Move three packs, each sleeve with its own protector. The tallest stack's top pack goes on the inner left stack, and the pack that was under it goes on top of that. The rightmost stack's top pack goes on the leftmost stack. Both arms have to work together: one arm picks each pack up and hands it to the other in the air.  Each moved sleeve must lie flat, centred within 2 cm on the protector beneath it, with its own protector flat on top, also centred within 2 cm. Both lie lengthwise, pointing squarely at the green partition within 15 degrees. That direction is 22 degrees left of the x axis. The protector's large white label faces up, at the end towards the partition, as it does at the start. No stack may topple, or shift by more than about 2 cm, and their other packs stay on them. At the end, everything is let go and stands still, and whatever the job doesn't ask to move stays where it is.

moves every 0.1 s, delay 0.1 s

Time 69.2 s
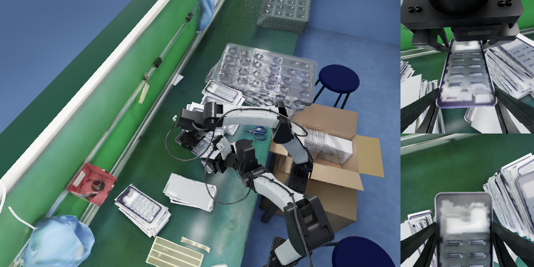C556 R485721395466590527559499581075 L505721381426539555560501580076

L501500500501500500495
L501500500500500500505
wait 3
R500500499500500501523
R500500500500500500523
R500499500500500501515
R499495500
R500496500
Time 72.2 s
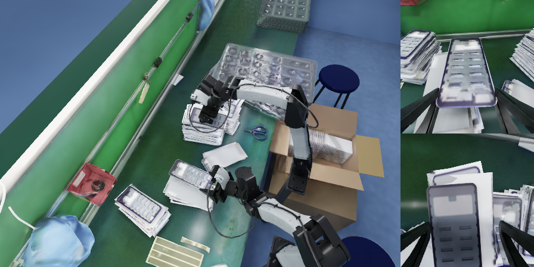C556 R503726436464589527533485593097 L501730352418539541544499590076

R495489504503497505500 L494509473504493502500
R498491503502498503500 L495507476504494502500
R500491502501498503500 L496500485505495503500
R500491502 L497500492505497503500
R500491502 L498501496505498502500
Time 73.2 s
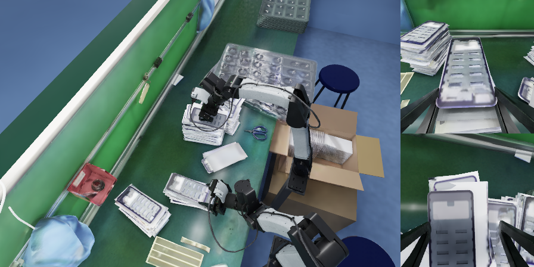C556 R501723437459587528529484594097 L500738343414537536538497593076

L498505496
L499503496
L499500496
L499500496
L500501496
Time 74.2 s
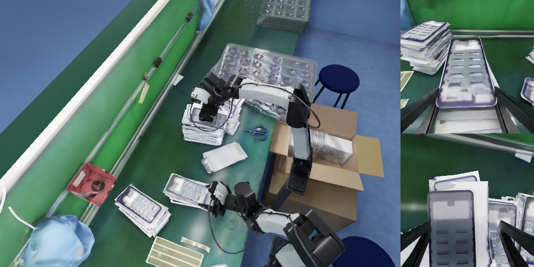C556 R501723437459587527529484594097 L499740342413535536537496593076

hold
hold
hold
R505503494501499498500 L500501500500500499523
R509504489502498498500 L500501500500500499523
R514507483504499498500 L500501500500500499515
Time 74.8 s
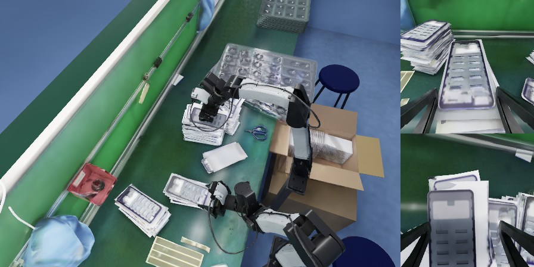C556 R502725437460587527529484594097 L499740342413535535536496593089

R516502481505499500500
R509496486507499502500 L504492498
R503495493507500503500 L507484497
R499497500505501502500 L516474495499500498500
R498500501504501501500 L521471495499500497500
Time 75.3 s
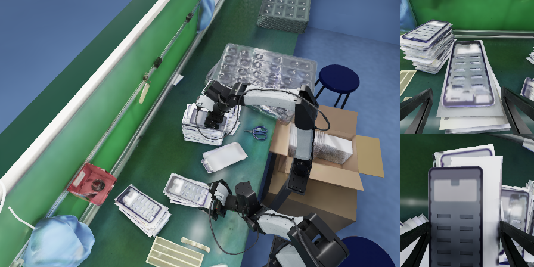C556 R508729431462588528527482594097 L500737341413535535536495593097

R498498501503500501500 L523475496497500495500
R498499500503500501500 L517487495496500494500
L516495493494499493500
L515499493494499494500
R500498499 L515494496495500495500
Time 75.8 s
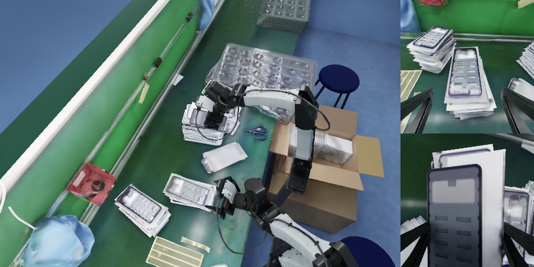C556 R507729432461587529528481594097 L507729339415538535536494593097

R500498499 L512491497497500496500
R500497499 L510490497498499497500
R500497499 L509491498
R500497499 L509490498499499498500
R500497499 L508489498
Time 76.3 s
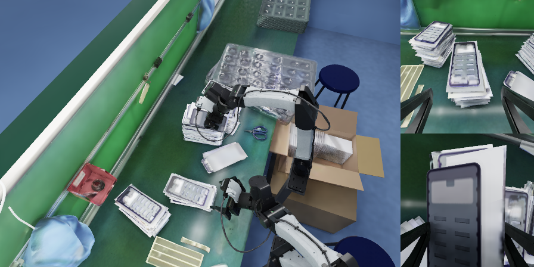C556 R507730432461587531528479594097 L511728338417544534536496593097

R500497499 L507488498500500499500
R500498499 L505489499
L503491500
L501492501
L501491502
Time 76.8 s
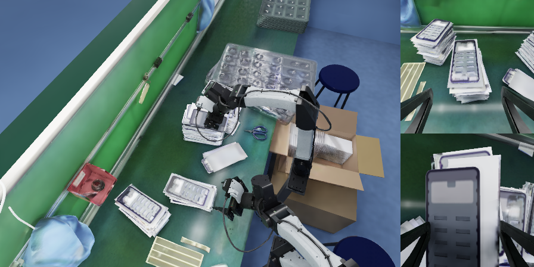C556 R507729432461587531528479594097 L513727337418546533535496593097

L501490502
L501490502
L500491502
L500495501
hold
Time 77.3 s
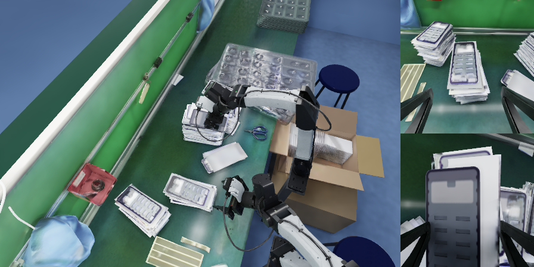C556 R507729432461587531528479594097 L513725338417545534536495593097

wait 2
R500499501
R500499502
R501498503
R501497504
R501496504
R501494504
R501492503
R501490502
R500486499
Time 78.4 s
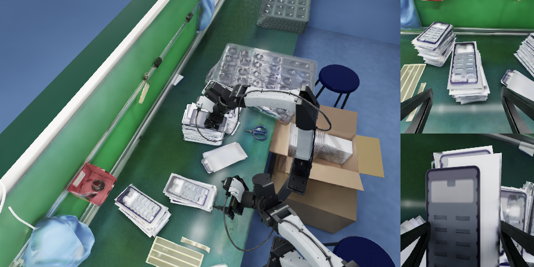C556 R507729432461587531528479594097 L513725338417545534536495593097

R499483497
R498485498
R498487499
R499490500
R499491501
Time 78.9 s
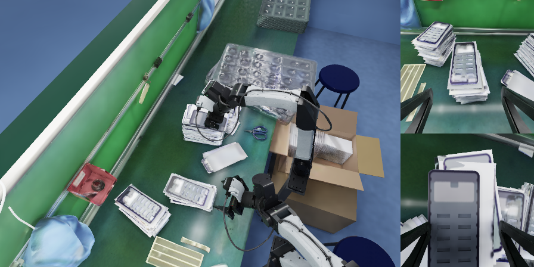C556 R507727431461587530527479594097 L513725338417545534536495593097

R499491501
R499491502
R499493501
R499495501
R500498501
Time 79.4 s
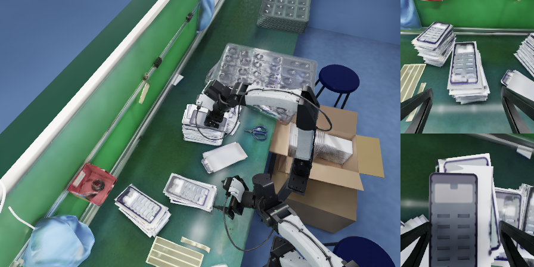C556 R507725431461587531527479594097 L513725338417545534536495593097

hold
hold
hold
R500501497501501500500
R499501494
R499501492501502500500
